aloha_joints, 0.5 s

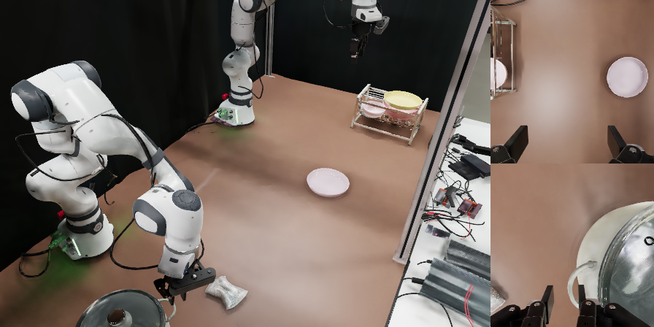R joints -8 3 1 -134 -13 133 30, 482 -614 157, -9 -15 -98, -47 -86 17, 31. L joints 0 3 -5 -86 1 91 -5, 581 489 489, 5 0 -100, 1 -100 0, 88. Camera 983 -1078 1122, -41 69 -60, 86 51 0
[0.006, 0.044, -0.090, -1.498, 0.010, 1.595, -0.093, 1.00, -0.145, 0.059, 0.021, -2.343, -0.235, 2.327, 0.519, 0.35]

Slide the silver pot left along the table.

[0.006, 0.044, -0.090, -1.498, 0.010, 1.595, -0.093, 1.00, -0.152, 0.080, 0.013, -2.376, -0.249, 2.387, 0.525, 0.35]
